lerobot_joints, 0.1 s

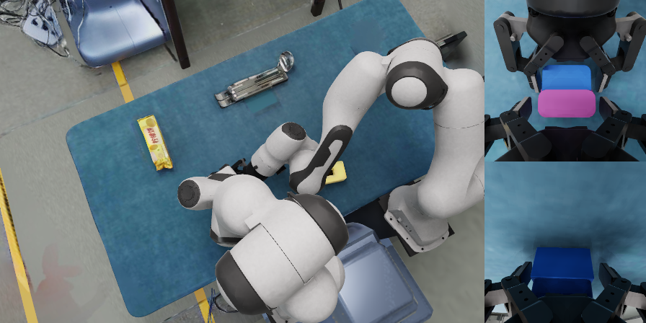R joints 2 47 43 -136 -24 189 89, 297 240 19, -10 58 -81, -98 -18 -1, 85. L joints -24 -6 35 -169 -51 156 93, 297 268 53, 6 -36 -93, -99 -17 0, 85. Camera 52 346 1253, 26 -12 -96, -44 -90 0
{"right_j1.pos": 1.8, "right_j2.pos": 46.5, "right_j3.pos": 42.6, "right_j4.pos": -136.1, "right_j5.pos": -24.4, "right_j6.pos": 188.7, "right_j7.pos": 89.5, "right_grip.pos": 100, "left_j1.pos": -24.4, "left_j2.pos": -6.0, "left_j3.pos": 34.6, "left_j4.pos": -169.4, "left_j5.pos": -50.5, "left_j6.pos": 156.4, "left_j7.pos": 92.9, "left_grip.pos": 100}

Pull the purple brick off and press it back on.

{"right_j1.pos": 1.0, "right_j2.pos": 45.8, "right_j3.pos": 43.1, "right_j4.pos": -136.9, "right_j5.pos": -24.2, "right_j6.pos": 188.3, "right_j7.pos": 89.8, "right_grip.pos": 99, "left_j1.pos": -23.8, "left_j2.pos": -7.3, "left_j3.pos": 34.5, "left_j4.pos": -170.1, "left_j5.pos": -48.9, "left_j6.pos": 156.5, "left_j7.pos": 91.7, "left_grip.pos": 100}
